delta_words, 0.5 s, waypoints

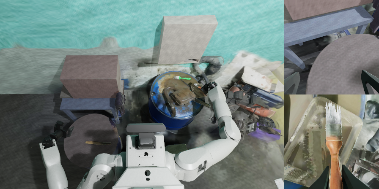R 622 1295 807, -2 90 44, 74 -28 61, 18. L -564 1245 411, 27 57 77, 94 0 -33, 89. Camera 1438, 2 87 50, 100 -2 0

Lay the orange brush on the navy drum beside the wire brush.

R left 163 up 66 near 57 tipaway 3 ccw 8 tipleft 7 close 18 L right 0 tipaway 0
